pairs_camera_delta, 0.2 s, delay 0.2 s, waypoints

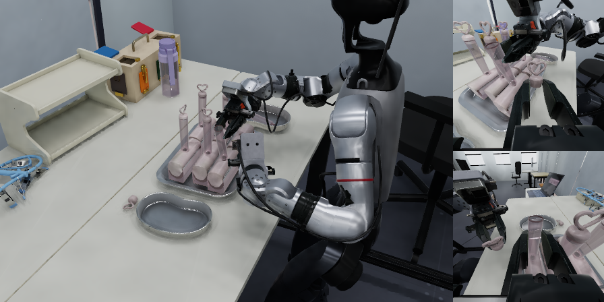R -12 -40 1069, -45 68 -58, -88 -25 40, 20. L 48 2 1053, -8 -45 89, 100 -5 6, 20. Camera 735, 0 -81 -58

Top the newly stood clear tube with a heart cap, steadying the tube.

R: position x=-1 y=+2 z=+1 rotation rx=+0.0 ry=+0.3 rz=-0.1 grip=-11 | L: position x=+0 y=+0 z=+0 rotation rx=+0.0 ry=-0.1 rz=-0.3 grip=-12
